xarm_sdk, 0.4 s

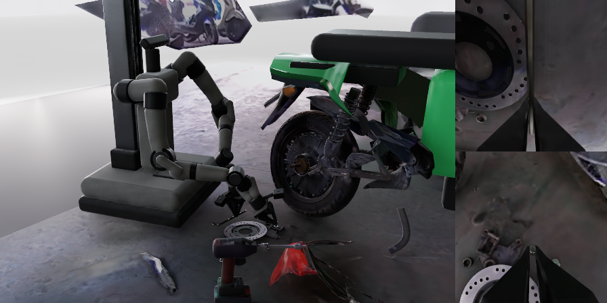R 556 -125 96, 58 22 -78, 27 -96 -7, 7. L 362 -20 42, 8 -4 -100, -93 36 -9, 6. Camera 927 -1647 956, -33 88 -34, 94 35 0
right.set_servo_cartesian([556.0, -125.3, 96.5, -175.0, -38.4, 12.7])
right.set_gripper_position(67)
left.set_servo_cartesian([361.7, -20.1, 41.7, -175.0, -0.5, -111.4])
left.set_gripper_position(52)

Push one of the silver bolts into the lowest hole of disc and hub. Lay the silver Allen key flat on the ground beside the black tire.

right.set_servo_cartesian([546.5, -120.7, 139.0, -169.5, -31.5, 15.9])
right.set_gripper_position(0)
left.set_servo_cartesian([368.1, 37.3, 42.9, -177.3, -0.5, -106.8])
left.set_gripper_position(0)
